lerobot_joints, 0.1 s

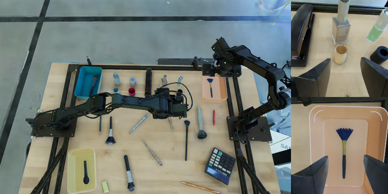R joints -62 86 60 -56 4 28, 258 -342 116, 16 0 -99, -2 -100 0, 43. L joints 3 145 127 -59 -50 -81, 148 -66 91, 77 -11 -63, -6 -99 9, 36. Camera -297 22 1046, 41 1 -91, 2 -100 0
{"right_j1.pos": -61.9, "right_j2.pos": 85.9, "right_j3.pos": 60.5, "right_j4.pos": -55.7, "right_j5.pos": 4.4, "right_j6.pos": 27.7, "right_grip.pos": 53, "left_j1.pos": 2.8, "left_j2.pos": 145.1, "left_j3.pos": 126.6, "left_j4.pos": -58.6, "left_j5.pos": -50.3, "left_j6.pos": -80.7, "left_grip.pos": 45}

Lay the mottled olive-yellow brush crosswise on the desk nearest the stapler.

{"right_j1.pos": -61.9, "right_j2.pos": 85.9, "right_j3.pos": 60.5, "right_j4.pos": -55.7, "right_j5.pos": 4.4, "right_j6.pos": 27.7, "right_grip.pos": 54, "left_j1.pos": 4.1, "left_j2.pos": 144.3, "left_j3.pos": 126.4, "left_j4.pos": -58.3, "left_j5.pos": -39.8, "left_j6.pos": -83.1, "left_grip.pos": 45}
